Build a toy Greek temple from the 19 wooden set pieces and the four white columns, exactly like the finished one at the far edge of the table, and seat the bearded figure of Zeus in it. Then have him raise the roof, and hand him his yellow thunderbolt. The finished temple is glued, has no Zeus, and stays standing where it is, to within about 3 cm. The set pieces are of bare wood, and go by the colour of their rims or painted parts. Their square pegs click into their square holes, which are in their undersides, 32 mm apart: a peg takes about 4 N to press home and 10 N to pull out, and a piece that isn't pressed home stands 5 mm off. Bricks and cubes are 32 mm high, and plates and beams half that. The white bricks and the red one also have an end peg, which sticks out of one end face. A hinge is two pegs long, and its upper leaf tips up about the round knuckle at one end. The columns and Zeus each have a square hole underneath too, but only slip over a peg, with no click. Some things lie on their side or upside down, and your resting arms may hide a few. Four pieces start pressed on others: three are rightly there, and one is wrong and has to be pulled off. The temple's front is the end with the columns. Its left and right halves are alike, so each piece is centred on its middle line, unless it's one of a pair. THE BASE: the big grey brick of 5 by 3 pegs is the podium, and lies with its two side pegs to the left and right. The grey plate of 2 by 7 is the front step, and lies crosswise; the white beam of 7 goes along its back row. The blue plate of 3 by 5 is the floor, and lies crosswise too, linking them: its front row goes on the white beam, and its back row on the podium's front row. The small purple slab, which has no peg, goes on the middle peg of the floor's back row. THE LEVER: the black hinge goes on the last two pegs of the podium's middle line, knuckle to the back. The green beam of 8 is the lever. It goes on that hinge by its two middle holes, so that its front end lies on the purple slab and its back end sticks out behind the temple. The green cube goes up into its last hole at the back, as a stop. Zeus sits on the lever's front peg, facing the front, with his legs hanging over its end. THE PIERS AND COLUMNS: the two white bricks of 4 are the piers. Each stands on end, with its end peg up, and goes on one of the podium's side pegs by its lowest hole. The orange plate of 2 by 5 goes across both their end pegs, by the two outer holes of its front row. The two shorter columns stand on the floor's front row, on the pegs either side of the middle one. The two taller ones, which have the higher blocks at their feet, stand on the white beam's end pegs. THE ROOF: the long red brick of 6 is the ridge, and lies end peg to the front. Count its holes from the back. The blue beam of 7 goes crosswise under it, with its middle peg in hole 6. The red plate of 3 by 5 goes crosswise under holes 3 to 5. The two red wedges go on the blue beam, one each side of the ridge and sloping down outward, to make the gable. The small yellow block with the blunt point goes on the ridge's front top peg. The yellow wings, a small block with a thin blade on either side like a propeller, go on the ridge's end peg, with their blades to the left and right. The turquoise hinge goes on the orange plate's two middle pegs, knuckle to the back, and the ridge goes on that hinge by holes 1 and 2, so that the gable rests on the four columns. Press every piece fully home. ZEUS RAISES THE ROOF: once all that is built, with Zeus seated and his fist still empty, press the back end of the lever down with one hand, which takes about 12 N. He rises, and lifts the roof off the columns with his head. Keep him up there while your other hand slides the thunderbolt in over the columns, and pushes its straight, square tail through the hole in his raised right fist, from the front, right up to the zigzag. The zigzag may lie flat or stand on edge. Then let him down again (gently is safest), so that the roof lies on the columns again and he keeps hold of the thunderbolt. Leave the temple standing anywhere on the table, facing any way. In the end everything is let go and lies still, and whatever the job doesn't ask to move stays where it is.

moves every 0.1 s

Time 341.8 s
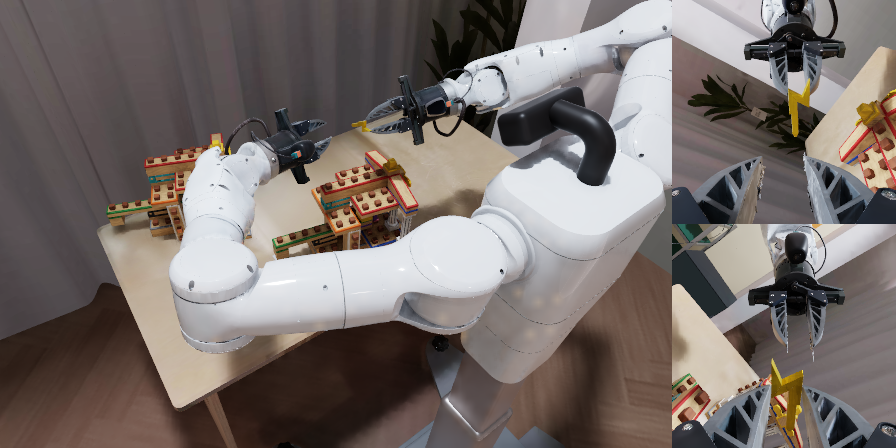C545 R516648470408517465469414541021e645601469 L497647464566516573527587458030e467619340

R493496498 L504502504501500499500
R494495498500499502490 L503501503
R494495498 L503502502
R494496498500499502490 L504501503500500499500
R493495498e497506503 L504501503
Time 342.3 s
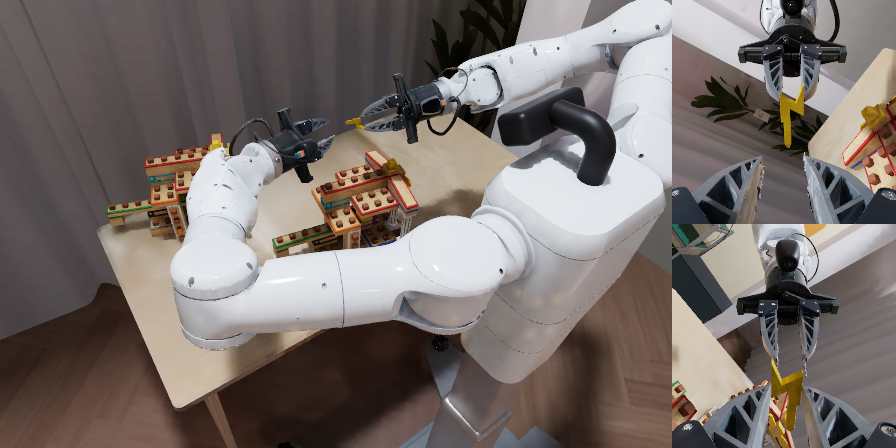C545 R513646469408514463470414541021e642600470 L499647466566514574528587459030e467619342

R496498499e500506502 L502501502
R499498500
hold
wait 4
L502502504502505497500
L504502507503511495500
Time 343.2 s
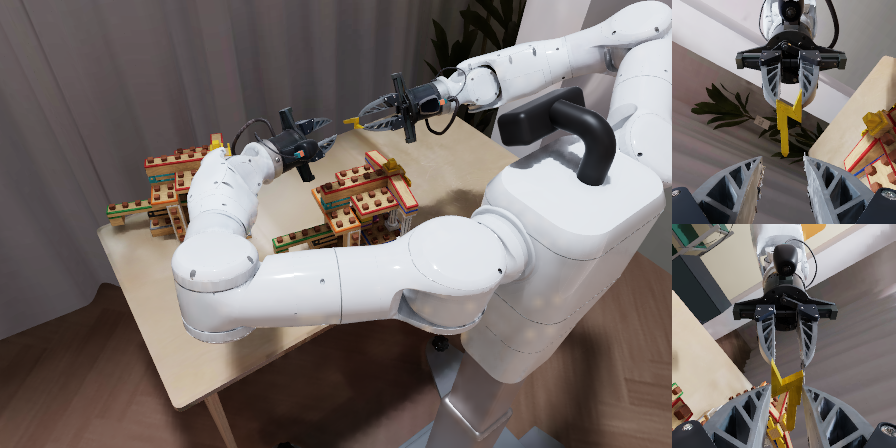C545 R512646469408514463471413541021e642602471 L501647467571510570528586459030e467622345

L503504509503512494500
L501504509504512494500
L501507509503512495500e510568527
L499500510505512493500e520580532
L499496510506513491500e529574543
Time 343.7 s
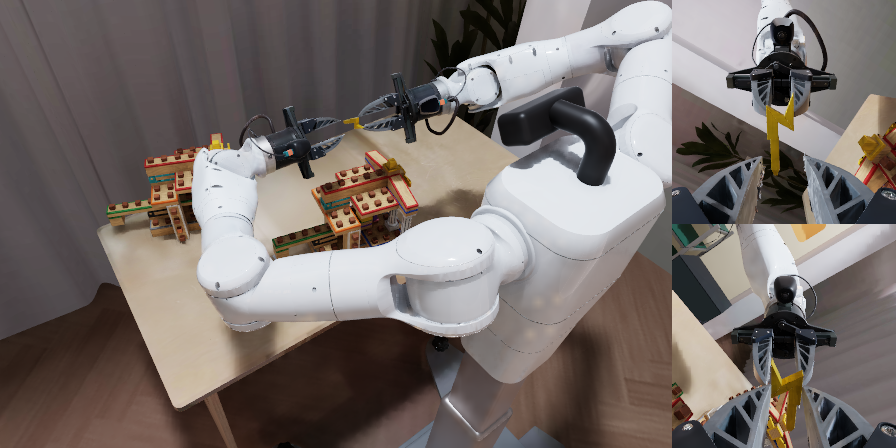C545 R512646469408514463471413541021e642602471 L504649471586501551525586455030e470640361

L497498510507513490500e535557552
L501499510505507493500e525534536
L506499510503502496500e514516517
L508498507
L505499503
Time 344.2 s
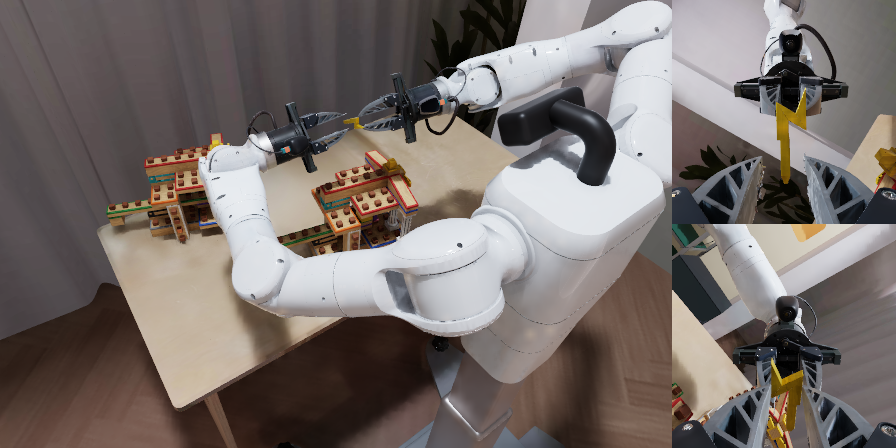C545 R512646469408514463471413541021e642602471 L506648474590493543528586458030e478653373

L506500502
L507500503
L508499503
L507500503
L507500503
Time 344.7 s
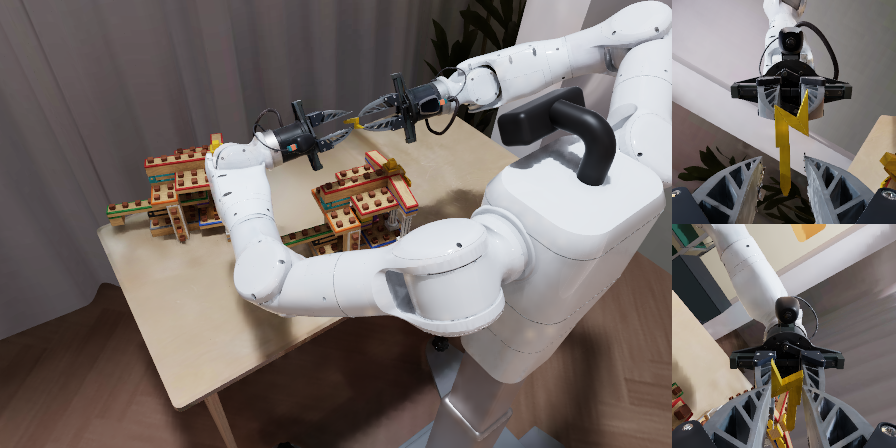C545 R512646469408514463471413541021e642602471 L510648476590493543528586458030e479654374

L507500502
L504500501
Le503505501
Le503504500
hold
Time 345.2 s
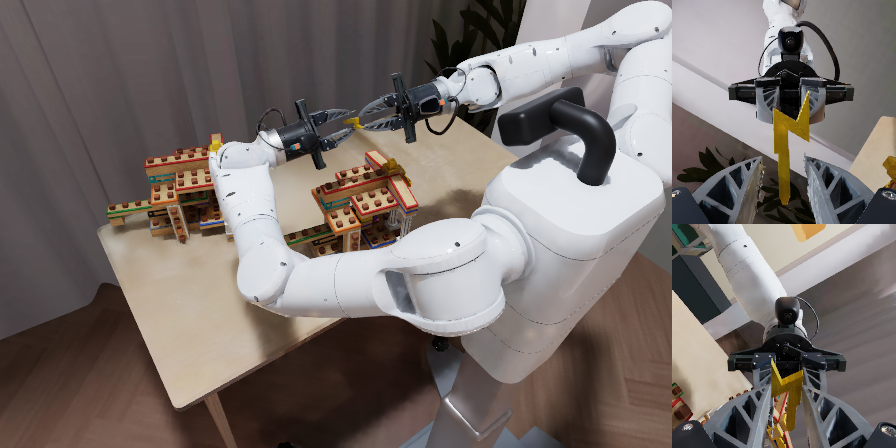C545 R512646469408514463471413541021e642602471 L511648476590492543528586458030e480655374

hold
hold
L500500500500500500470
L500500500500500500470
L500500500500500500484
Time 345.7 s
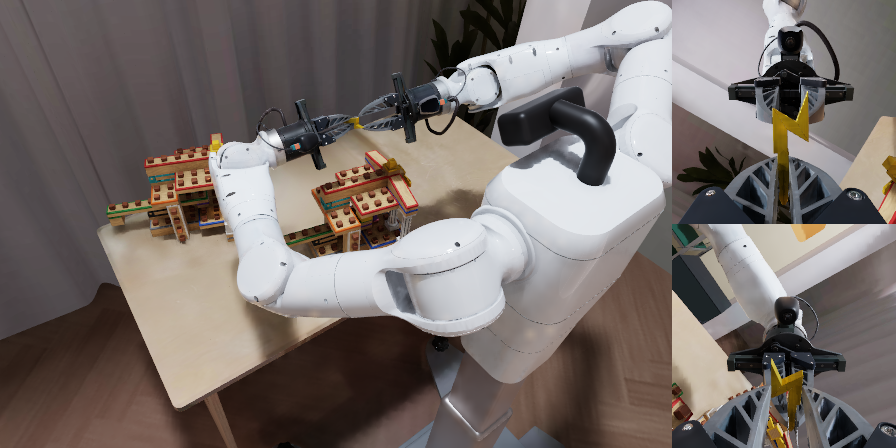C545 R512645469408514463471413541021e643602471 L511648476590492543528586458007e480655374

L500500500500500500494
L500500500500500500494
L500500500500500500494
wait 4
R500500500500500501516
R500499500500500500516
R500499500500500500512
hold
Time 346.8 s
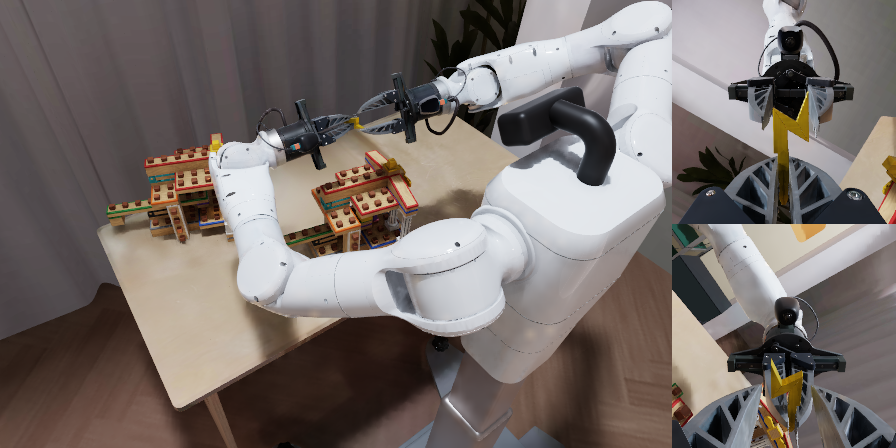C545 R512645469408514463471413541035e643602471 L511648476590492543528586458007e480655374

R513498505
R527496511
R522496511
R511497504507498499500
R508498500515494499500e507503497
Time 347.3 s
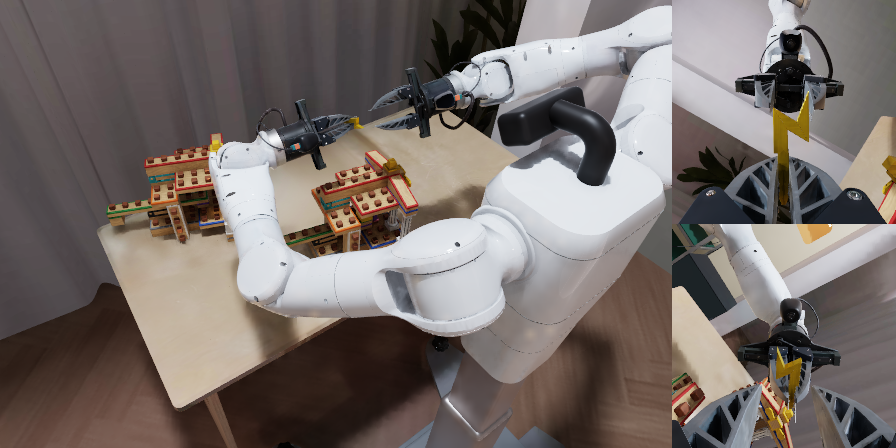C545 R520645472409517461469411533035e650603468 L511648476590492543528586458007e480655374

R506496502518493500500e506503498
R504494503517494500500
R504495501518494499500
R504494501518494500500
R504493500518493500500
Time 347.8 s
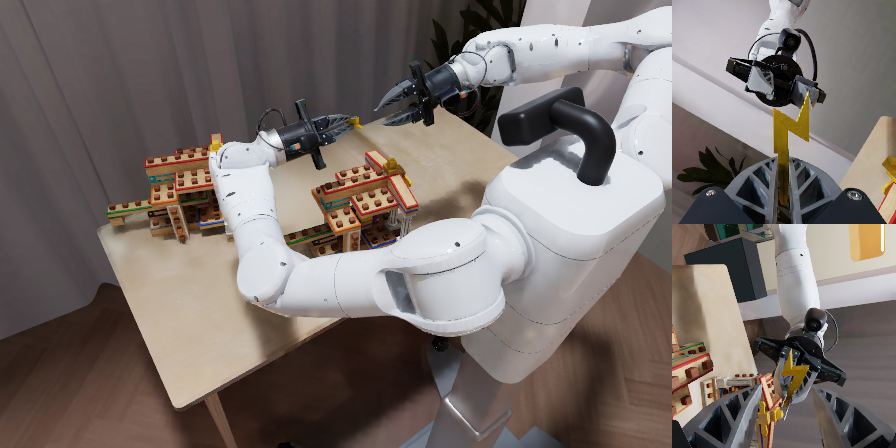C545 R523644472415532459465406499035e651602467 L511648476590492543528586458007e480655374

R503493500518493499500
R502492500518494499500
R502493499518493500500e502499499
R502494497518493500500e502500499
R502494498518493500500 Le503505500
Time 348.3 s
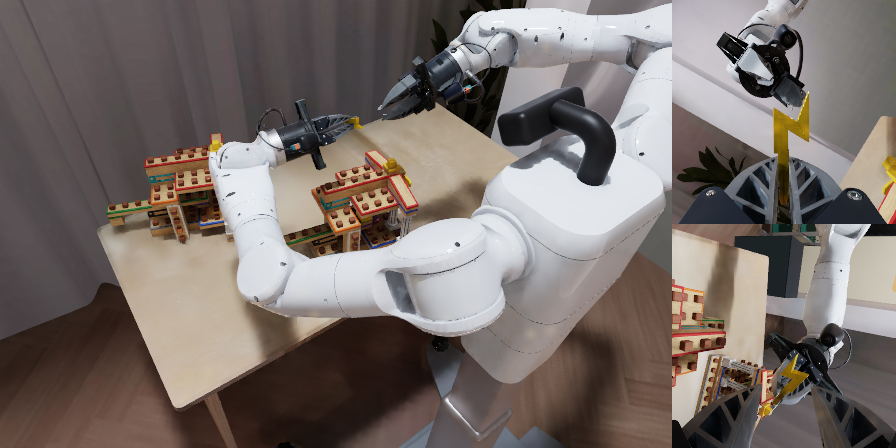C545 R525642472420546461466412468035e652601466 L511648476590492543528586458007e480655374

R501494497518493499500 Le503505500
R500493497518493499500
R501494496518493499500
R501493496518493500500
R500494496518493500500 L500500499495498503494
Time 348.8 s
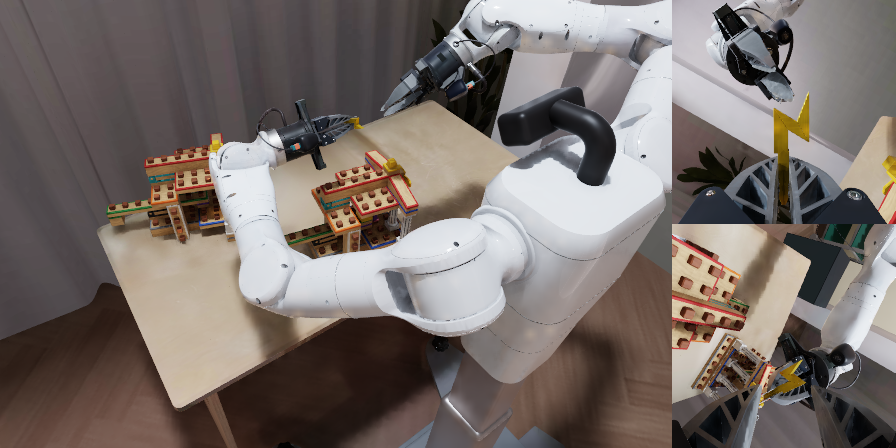C545 R526640471426560470470431434035e652598465 L511648477590494544527586456007e480656374

R500494495518492499500 L499501499492495506494
R500494495518492499500 L499499497492495507494
R500493495518493499500 L501499497491496507494
R500494495518493499500 L501499498491496507494
R500494496519492499500 L501499498491495507494
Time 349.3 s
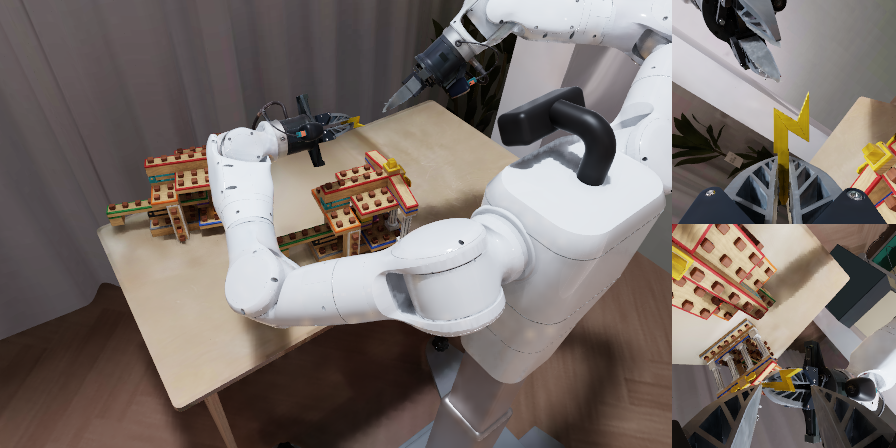C545 R526639470431570483479458412035e652595464 L510649476585513552522580444007e476653367

R500494495518492499500 L501501498491495507494
R500494495518493500500 L501500497491496508494
R500494495518493500500 L501500498491496508494
R500494495518493499500e499485493 L500499498491496507494
R500494495518493499500e499483491 L501500498491496507494
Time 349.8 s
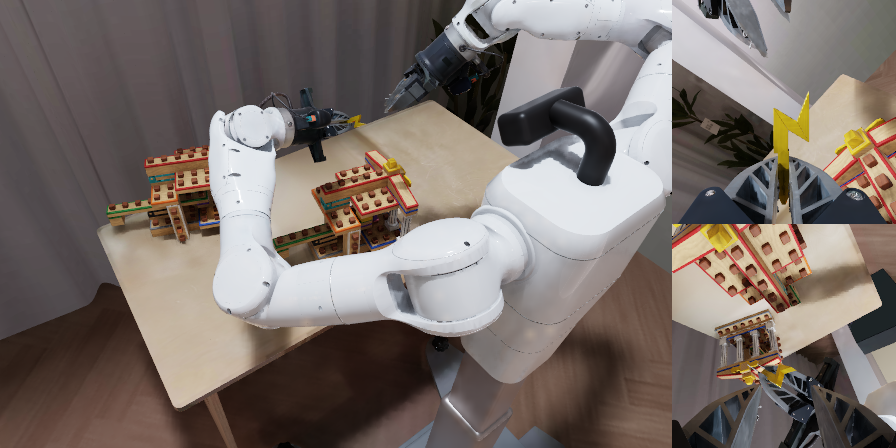C545 R526636468433574498491489401035e652592462 L509649476577532555518572433007e473648364

R500495496518493499500 L500500497491496508494
R500496496518493499500 L501500497491496508494
R500496495518492499500 L500500498491495507494
R500494494518492499500 L500501498491495507494
R499495494518493499500e499483490 L500501497491496508494
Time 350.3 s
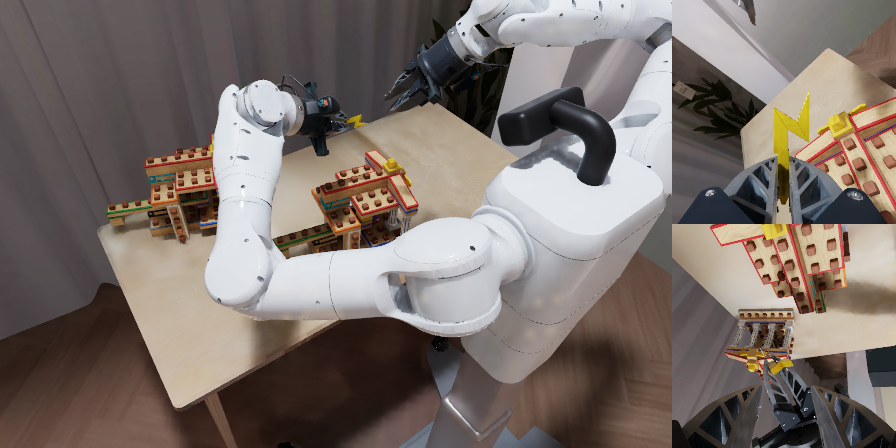C545 R526634467433573514503522403035e652587460 L509650475566552555516561423007e471642364

R498495494518493499500e497481488 L500500497491496508494
R499497496519493498500 L500499498491496507494
R497501498513495499500 L502499499493497505494
R495504499507497499500 L502500499495498504494e497487502
R495505502506498499500e493488495 L501501498496499503494e497487500
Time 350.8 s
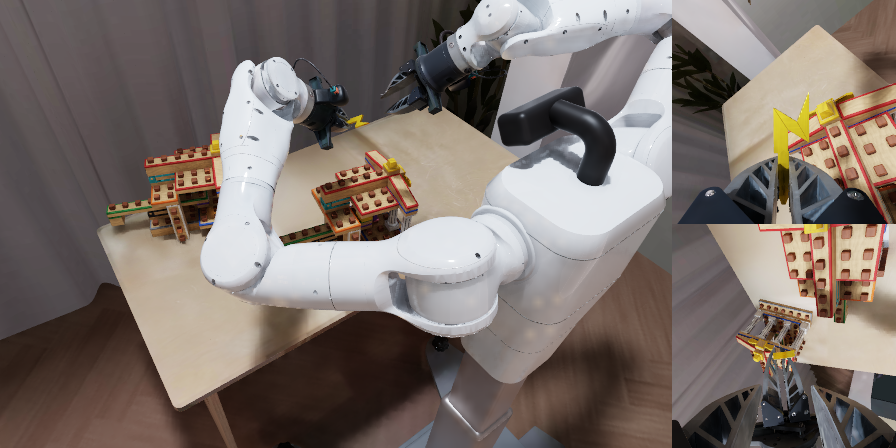C545 R525634466433569525513544411035e650582457 L508650474557565551516553416007e470636367

R495506502506498499500e493487494 L500500498496498503494
R496506503506498499500 L500500499496498503494
R497504502503499500500
R499502500
hold
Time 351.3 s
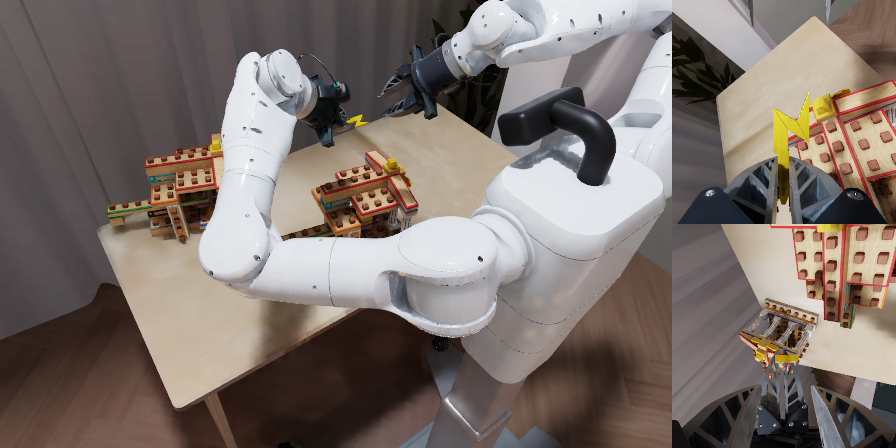C545 R523635467432568528514550414035e648579456 L508650474554568550516550415007e469633367

hold
hold
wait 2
R499504501499497505511
R498508503499494510511
R500513503497493511506
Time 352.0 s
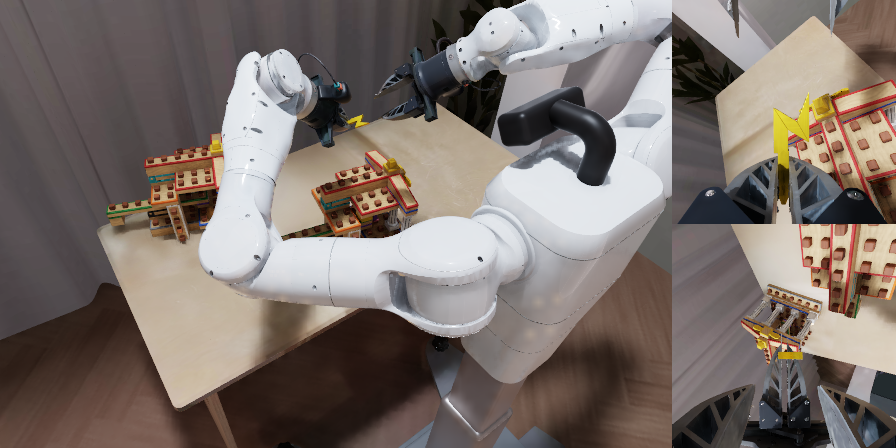C545 R522636467424561524515551415045e652584457 L508650474554568550516550415007e469633367

R499513502497492511500
R499512503497493512500
R500513503497493512500
R500514503497493511500
R499513504497493511500
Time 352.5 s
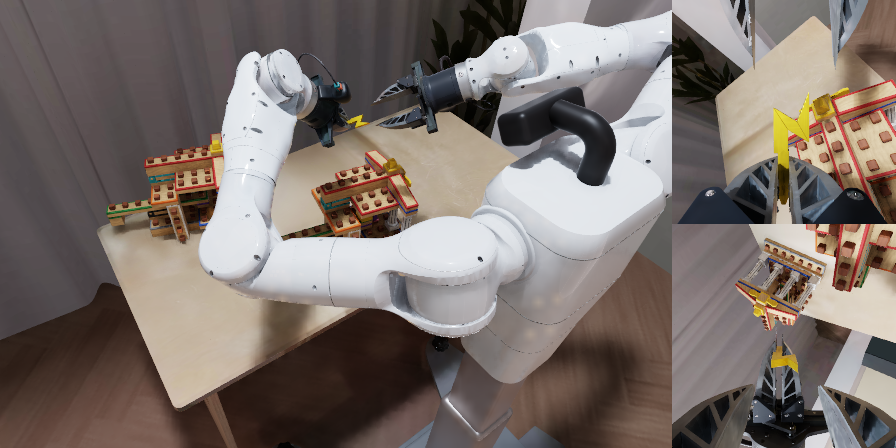C545 R521640468410542510516552416045e659597460 L508650474554568550516550415007e469633367

R495511505498497506500
R492510504
R490506501
R494502501
R496501501
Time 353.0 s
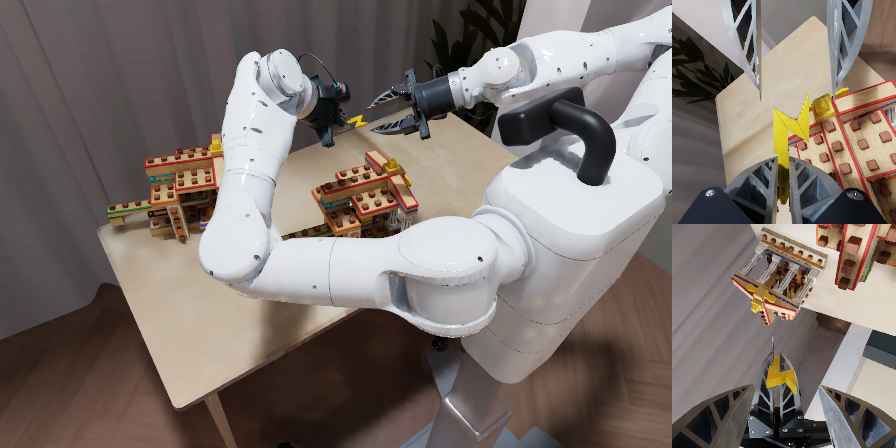C545 R517644469409540508515551416045e656598463 L508650474554568550516550415007e469633367

R494501501
R493502501
R493502501
R493502501
R496501501e497503503
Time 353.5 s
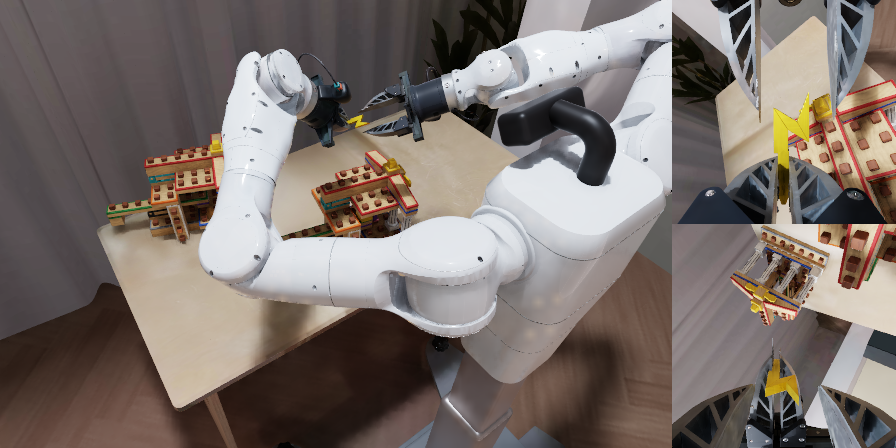C545 R514645470409540508515551416045e652596464 L508650474554568550516550415007e469633367

Re500505502
hold
hold
hold
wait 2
R500500501500500500460
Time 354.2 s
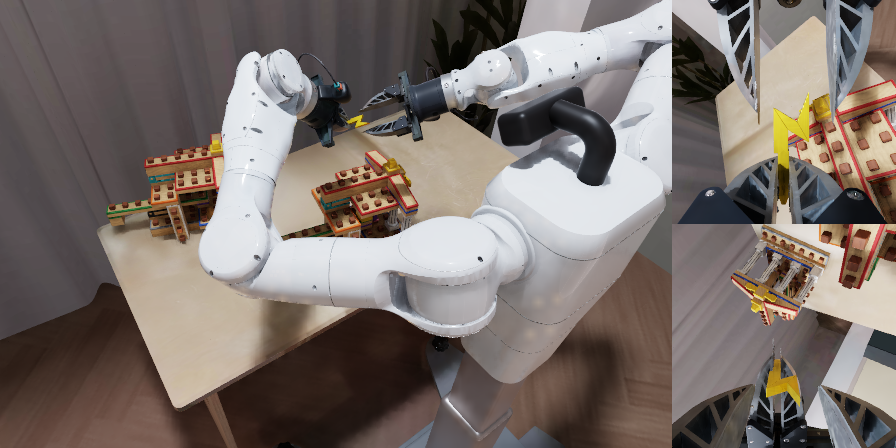C545 R514645470408540508515551416038e652597465 L508650474554568550516550415007e469633367

R500500500500500500460
R500500500500500500469
R500500499500499500479
R500500499500499500480
R500500499500500500480
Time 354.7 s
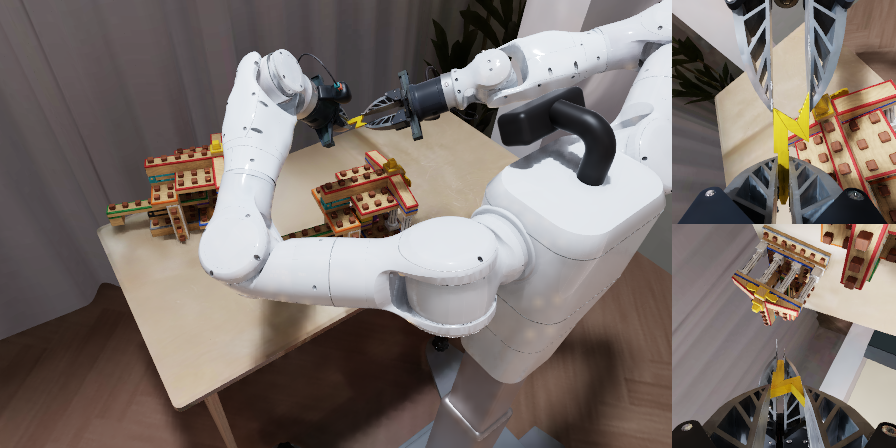C545 R514645470408539508515552416021e653598465 L509650474554568549515550414007e469633367

hold
hold
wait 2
R510507500497498500490 L500501500500500500515
R520515501494497500490 L500501500500500500515
R528523502491497500490 L499501500500499500511
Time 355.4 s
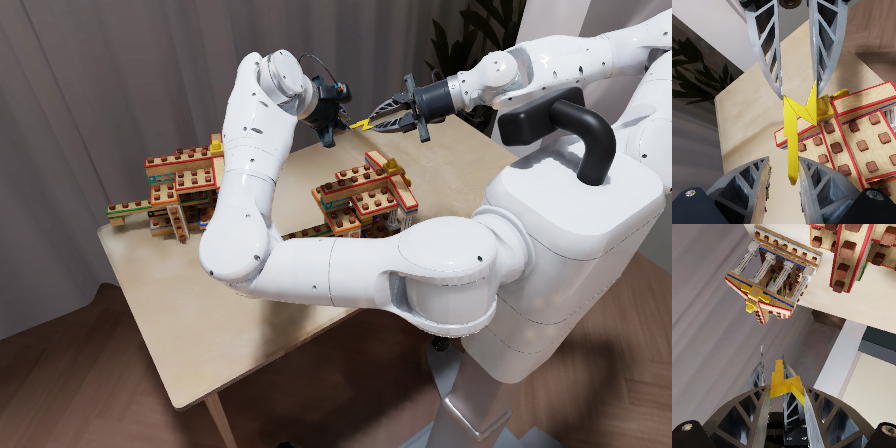C545 R519648470408538503517548414021e657602463 L509650474554568549515549414021e469633367

R530524503490497500490
R526523503491497499490 Le498492496
R525519508492498500490 L495493493e496488493
R528521507490497500490 L489487487
R529523508490498499490 L487483487
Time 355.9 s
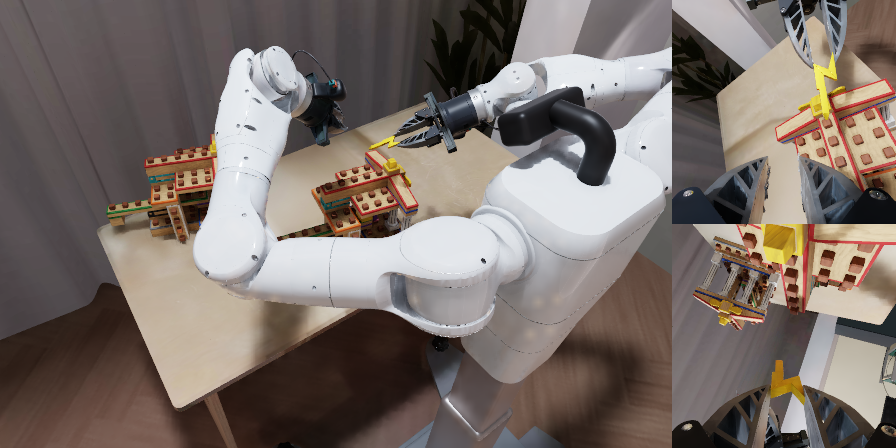C545 R533658470408538488525532409021e668613458 L505647471553569550516549415022e468630364

R528522509490498499490 L483494485498500503500
R529522508489497500490 L477505483495500505500
R529523509489497500490 L476511483494500506500
R529523508490498500490 L478520487493499506500e498487491
R529523508491498499490 L481528489492499507500e498487494
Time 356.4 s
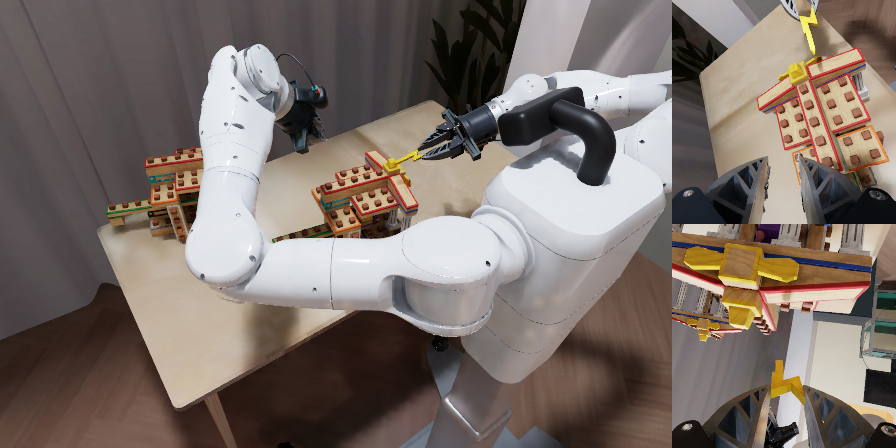C545 R548668471410534474533515407021e673620454 L494651464546578544512543411022e467626360

R529523508490498499490 L482532489491499508500
R518515507494499499490 L490520493495499504500
R518517506495499499490 L491520495495499504500
R524519505493498500490 L487528493492499507500
R530525507492498499490 L486534491490499508500e500491504
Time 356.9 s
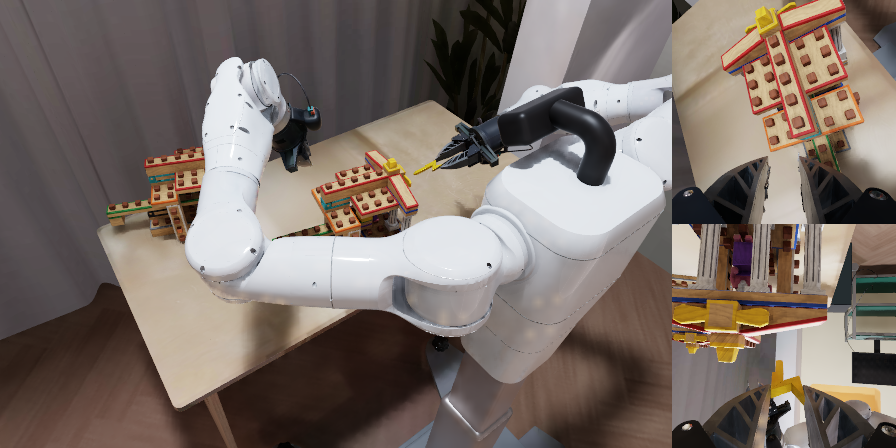C545 R559676472411530465538503408021e673621453 L487664460535587534510533406022e467625361

R519517506495500499490 L492520495494500504500e500488501
R507509505e501504499 L491521495494500505500
R501502502 L487528494493499507500
R500502503 L486534491491499508500
R500501503 L492522493494499504500
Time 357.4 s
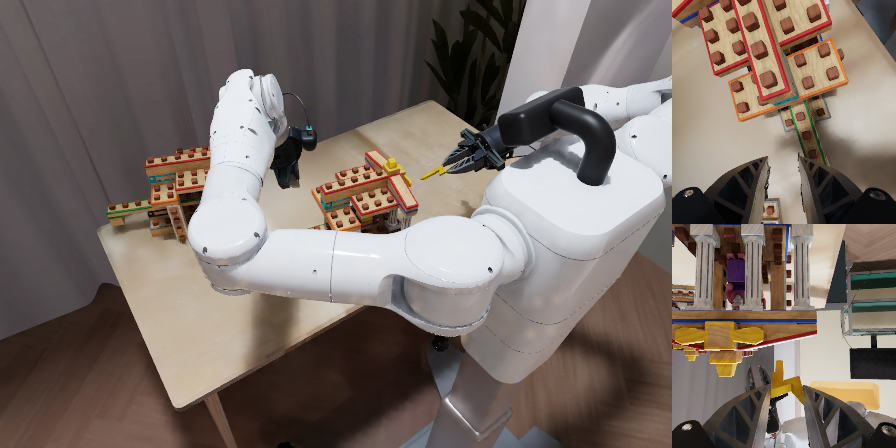C545 R562679473412529464538500407021e673621454 L481677458523594524508523403022e468623363

R500501503 L493522494494499504500e501492505
L487529493492499507500e502490508
L485534491490499508500
L490521494494499505500
L492521494495499504500
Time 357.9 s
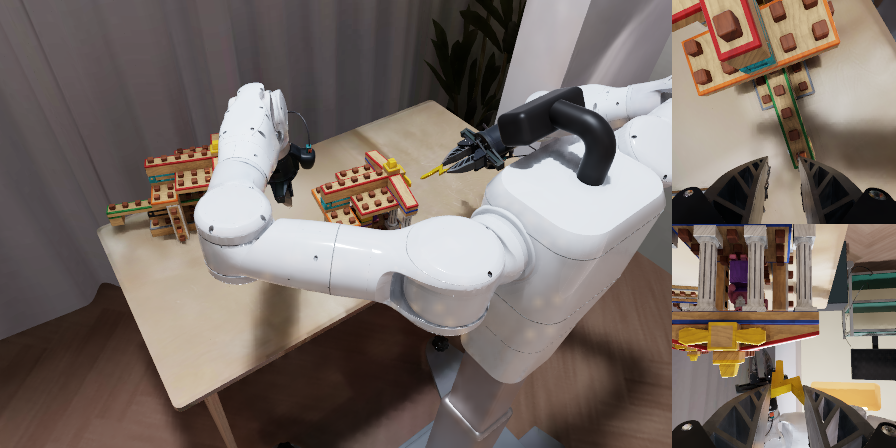C545 R562680473411529464537500407021e672621454 L475689455513598514507513401022e469621367

L488529493493499506500
L488534492492499506500e504498513
L492522495495499504500e503494509
L494517495497499503500
L496517497497499502500
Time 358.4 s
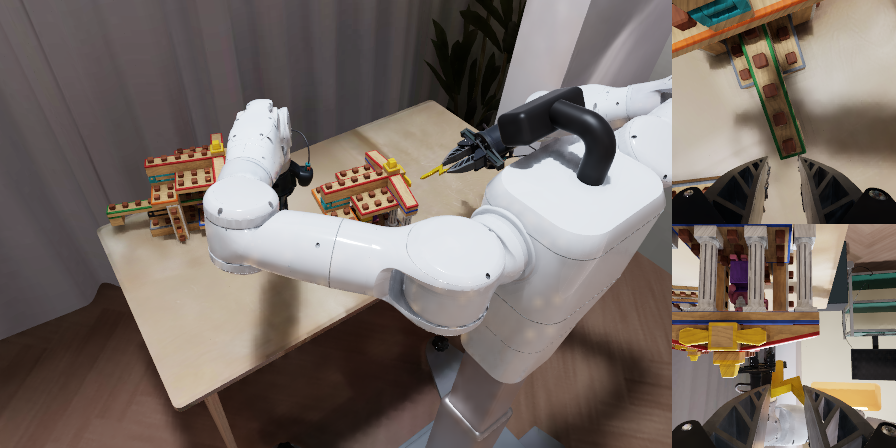C545 R562680473411529464537500407021e672621454 L471701453504600505508505400022e470621372

L497518496497499502500
L498515497497499502500
L498512497e502496506
L498510498498500501500e502494505
L497508497
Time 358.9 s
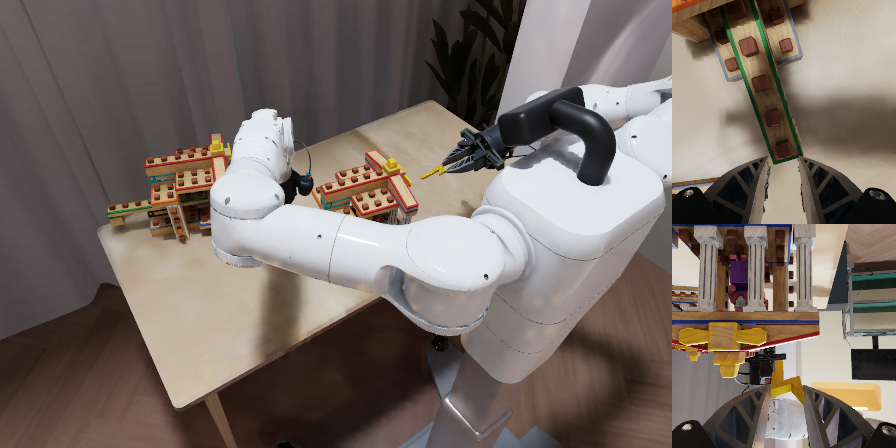C545 R562680473411529464537500407021e672621454 L470707453501600502508502400022e471622375

L499508497499500501500
L498509497
L499509498498499501500
L499505498e502496504
L499502498
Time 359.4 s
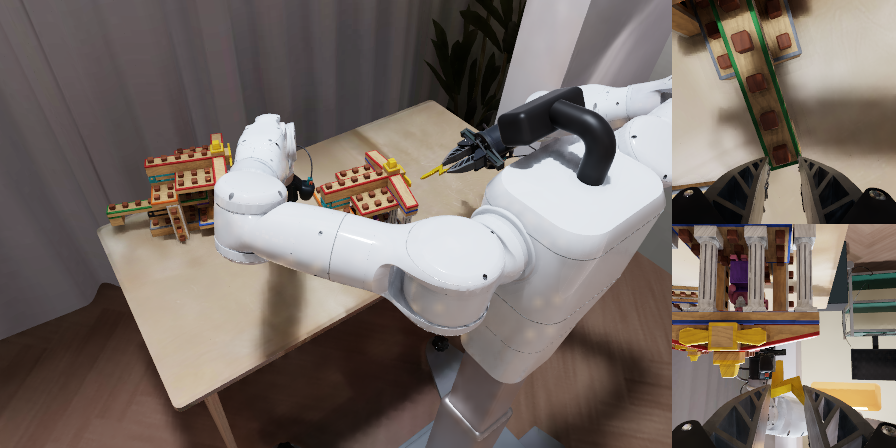C545 R562680473411529464537500407021e672621454 L470710453500600500509500400022e472622377

L498500498
L500501498
hold
hold
hold
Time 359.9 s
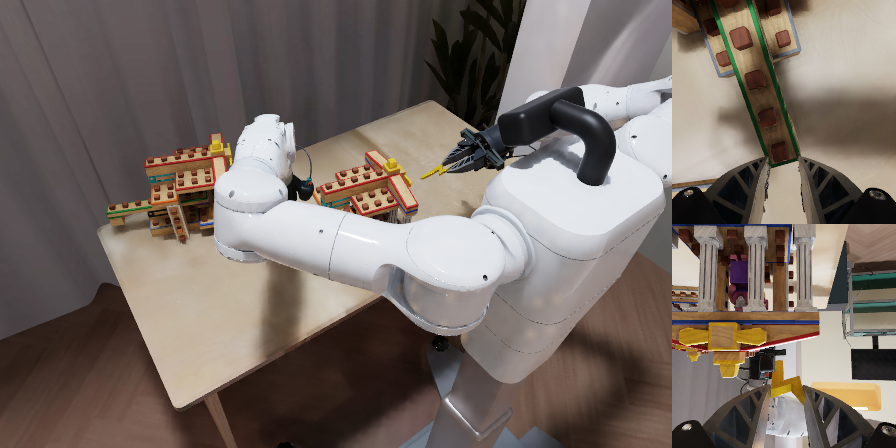C545 R562680473411529464537500407021e672621454 L469710452500600500509500400022e472622377

hold
hold
L500505502500501499478
L500510505500502499478
L500513503500501500492
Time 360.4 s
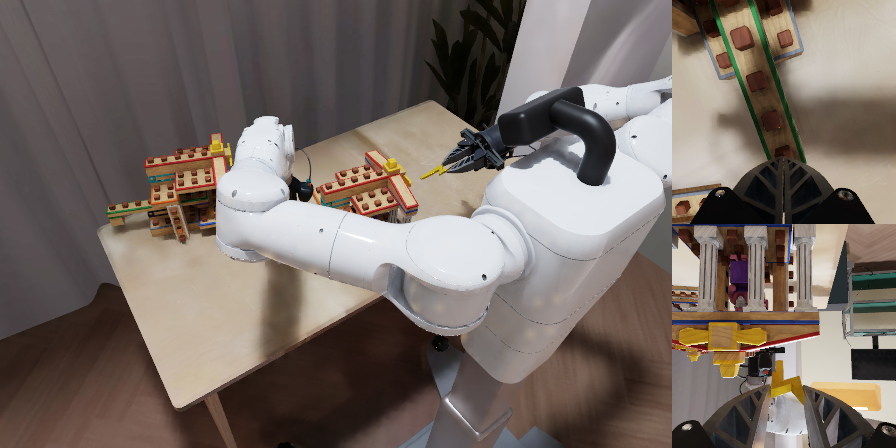C545 R562680473411529464537500407021e672621454 L469712453501600500508500400000e472622378

L499513500
L498513497
L499512496499500500500
L498512497
L498513496
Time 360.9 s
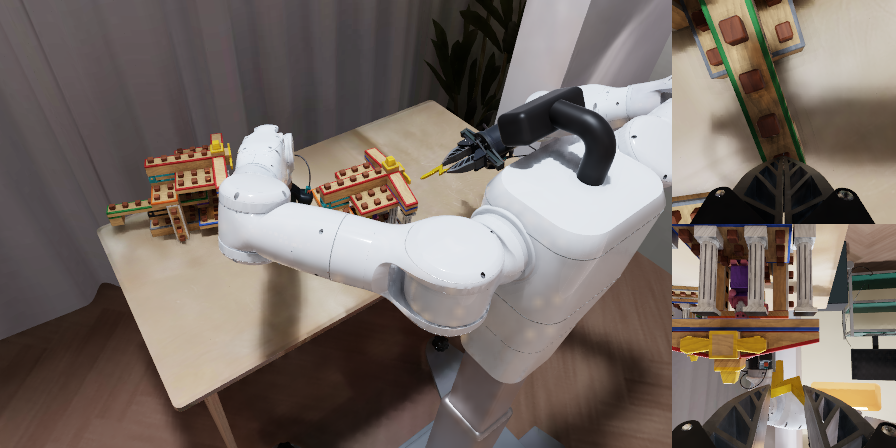C545 R562680473411529464537500407021e672621454 L469717453501600500507500400000e472625378

L498515496
L498515496
L499512496
L500511496
L500512496
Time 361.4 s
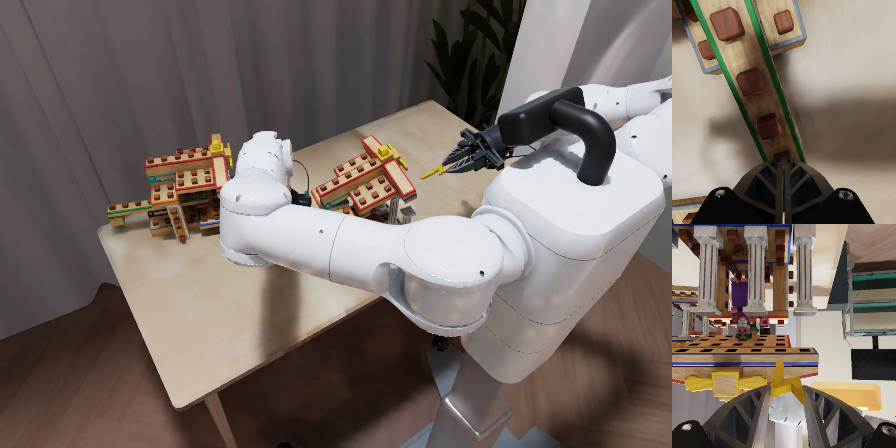C545 R562680473411529464537500407021e672621454 L468720453501600501508501400000e473626379

L500513496498500500500
L501512495
L501512495
L501512495
L501510495
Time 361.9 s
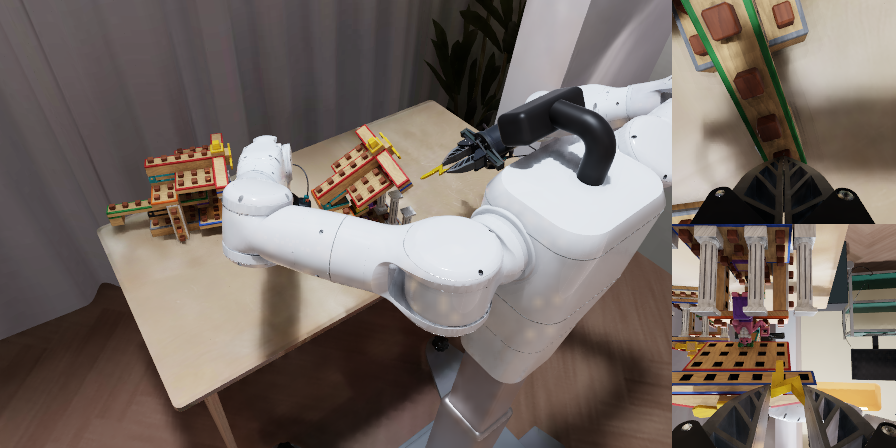C545 R562680473411529464537500407021e672621454 L467723453501600500508500400000e473628379

L502508495
L502508495
L502508495
L502508495
L502508495
L502508495
L502508495
R486505500 L502508495
R472510501501499501490 L502508495
R482510497 L502508495
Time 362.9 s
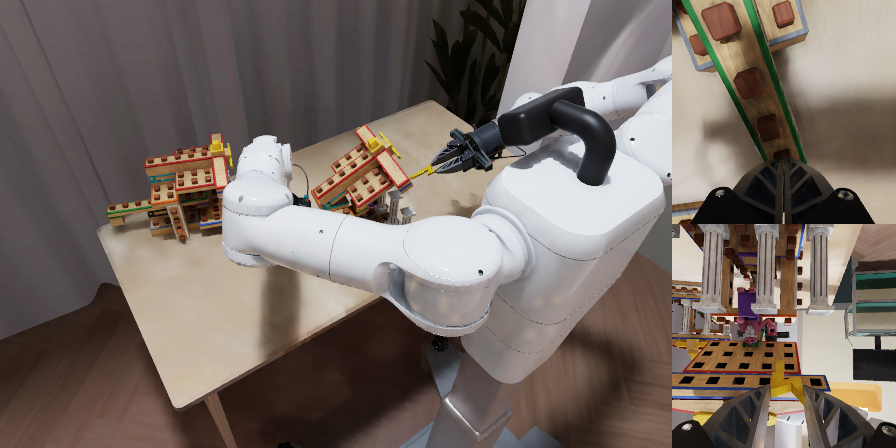C545 R556681474411529464538502407021e665617460 L467723453501600500508500400000e473628379

R483512497 L502508495
R473512499 L502508495
R470512496500498501490 L502508495
R482509497 L502508495
R486508496 L502508495
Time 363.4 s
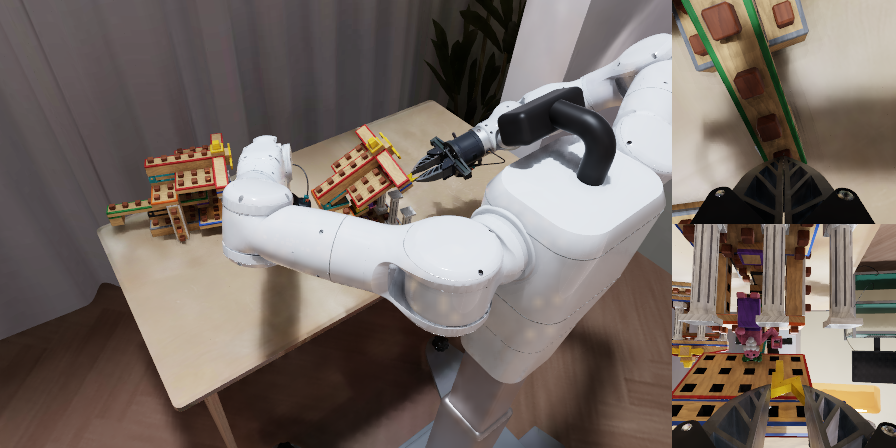C545 R545686473411528463539502408021e654616468 L467723453501600500508500400000e473628379

R485506496 L502508495
R485505494 L502508495
R488504495 L502508495
R490503496e495505503 L502508495
R492502497e497505502 L502508495
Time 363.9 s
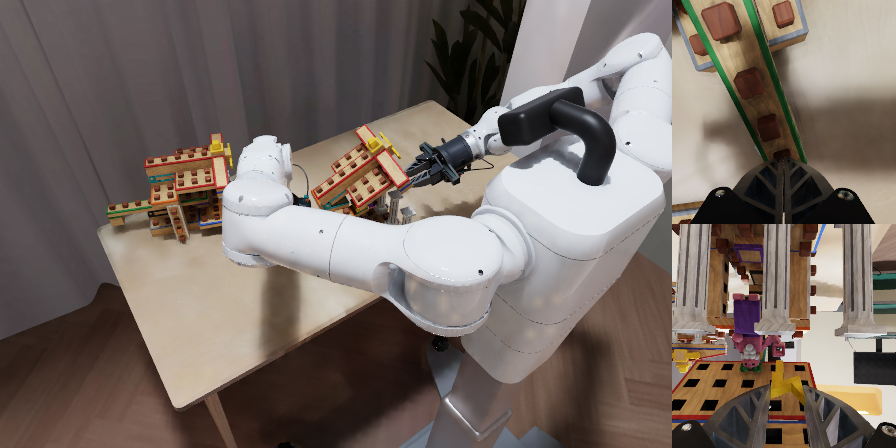C545 R538689471411528463539502408021e648617471 L467723453501600500508500400000e473628379

R493502497 L502508495
R493502497 L502508495
R493502497 L502508495
R494502497 L502508495
R496501499 L502508495
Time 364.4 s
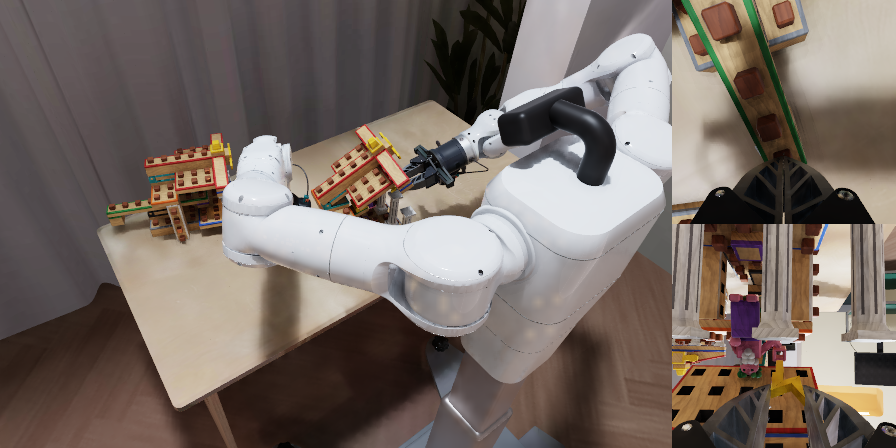C545 R535690470412528463539502408021e646617472 L467723453501600500508500400000e473628379

L502508495
L502508495
L502508495
L502508495
L502508495
L502508495
L502508495
R498500498 L502508495
R495501497500501501490 L502508495
R493502496 L502508495
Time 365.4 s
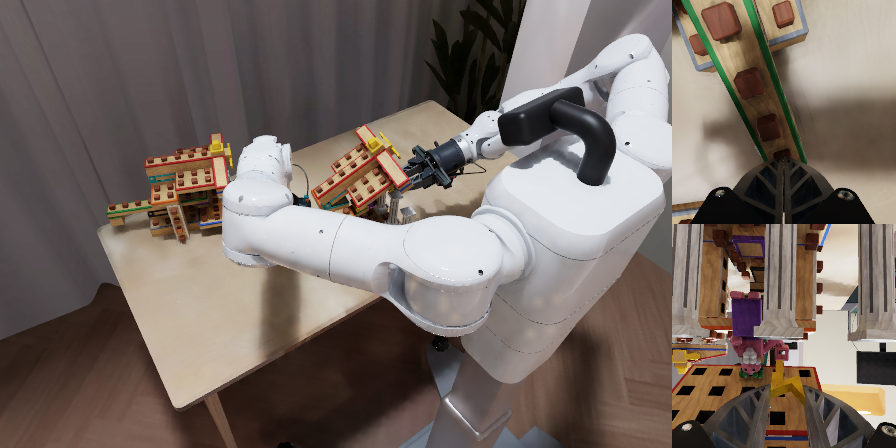C545 R534690470411527464538502408021e645618473 L467723453501600500508500400000e473628379

R495503496499500500490 L502508495
R495502497 L502508495
R495502498 L502508495
R495502498 L502508495
R494502498 L502508495
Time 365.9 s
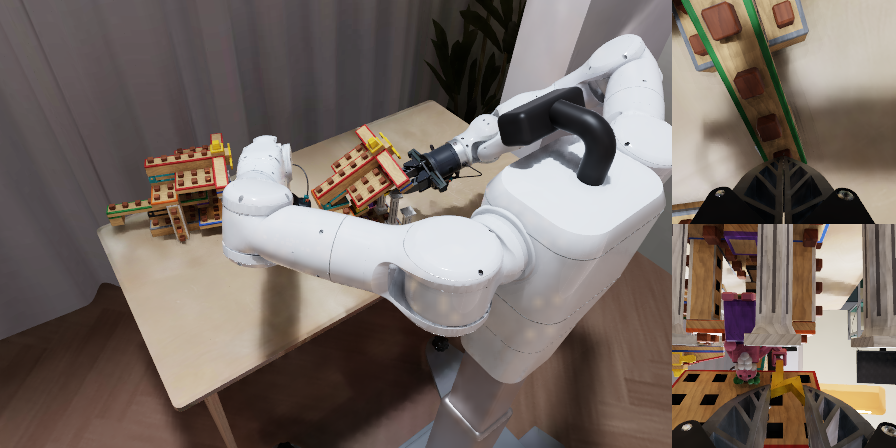C545 R531691468411527464538501408021e643618474 L467723453501600500508500400000e473628379

R494502498 L502508495
R494502498 L502508495
R494502498 L502508495
R494502498 L502508495
R495502498 L502508495
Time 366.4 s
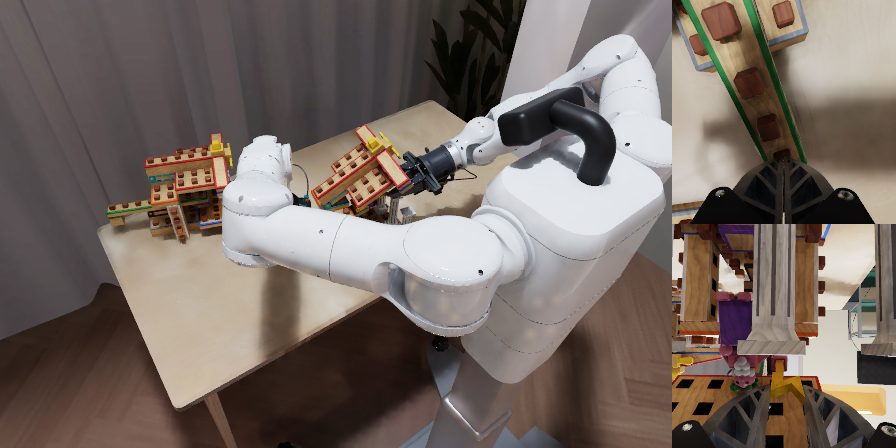C545 R528692467411527464538501408021e640619474 L467723453501600500508500400000e473628379

R494502498 L502508495
R494502498 L502508495
R495502498 L502508495
R495502498 L502508495
R494503498 L502508495
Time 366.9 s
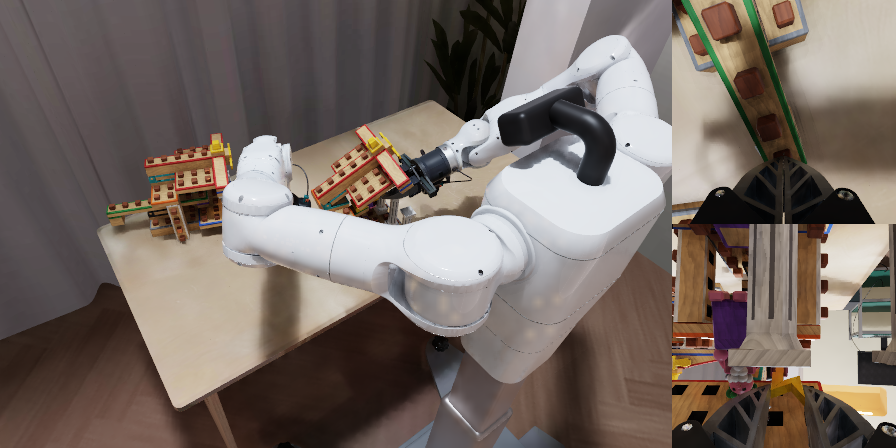C545 R525693466411527464538501408021e638619475 L467723453501600500508500400000e473628379

R494502498 L502508495
R494502498 L502508495
R494503498 L502508495
R495503498 L502508495
R495502498 L502508495
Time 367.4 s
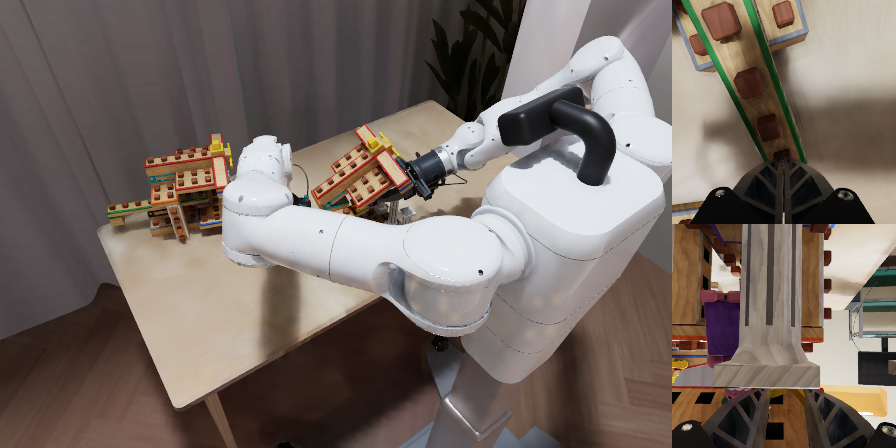C545 R522694464411527464538501408021e635620476 L467723453501600500508500400000e473628379

R493503498 L502508495
R500500500 L502508495
R500500500 L502508495
L503508495
L503508495
L503508495
R500500500500500500514 L503508495
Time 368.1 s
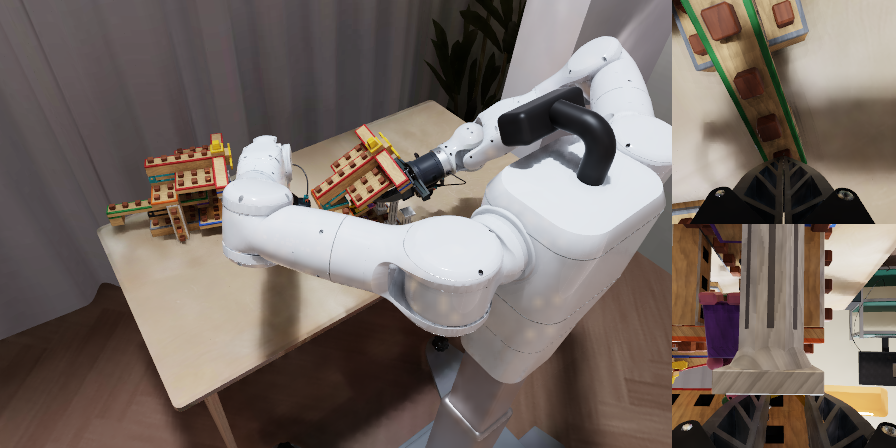C545 R522694464411527464538501408021e634620476 L467723453500600500508500400000e473628379

R500500500500500500512 L503508495
R500500500500500500509 L503508495
L503508495
L503508495
L503508495
L503508495
L503508495
R506498503 L503508495
R513496506 L503508495
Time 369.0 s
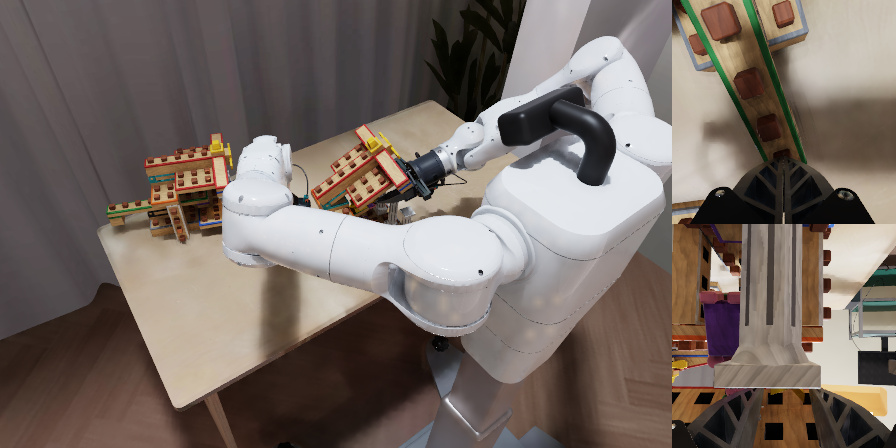C545 R522694464411527463538501408032e635620476 L467723453500600500508500400000e473628379

R524492510 L503508495
R531490512 L503508495
R524493511 L503508495
R523493510 L503508495
R529490511 L503508495
